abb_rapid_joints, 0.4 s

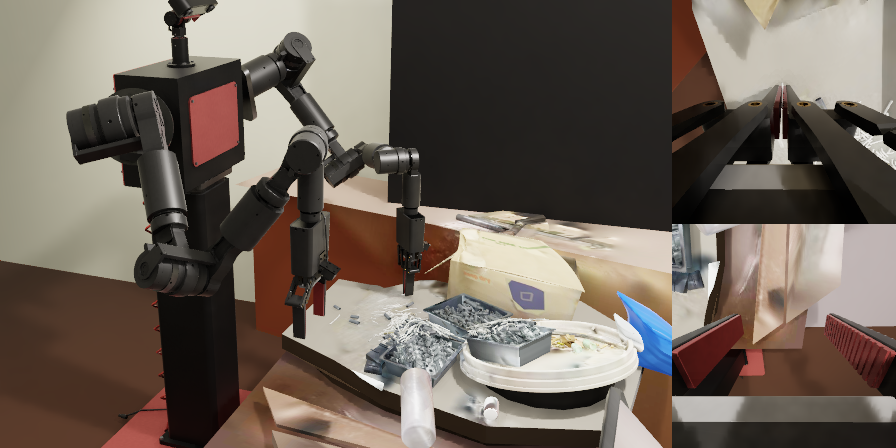R joints -71 62 126 -111 44 143 16, 433 -435 217, -2 1 -100, -1 -100 -1, 86. L joints 41 93 -63 -70 -31 101 -96, 460 202 22, 0 1 -100, 64 -77 -1, 2. Camera 937 -1676 912, -32 88 -34, 94 34 0
T_ROB_R: MoveAbsJ [-70.6,61.5,126.4,-111.0,44.3,143.0,15.5], vmax, fine, tool0;
T_ROB_R: g_MoveTo 85.6;
T_ROB_L: MoveAbsJ [40.9,92.5,-62.5,-69.9,-30.6,101.4,-96.0], vmax, fine, tool0;
T_ROB_L: g_MoveTo 1.9;

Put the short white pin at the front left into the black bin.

T_ROB_L: MoveAbsJ [37.8,91.6,-64.6,-75.1,-32.6,108.8,-98.0], vmax, fine, tool0;
T_ROB_L: g_MoveTo 0.0;
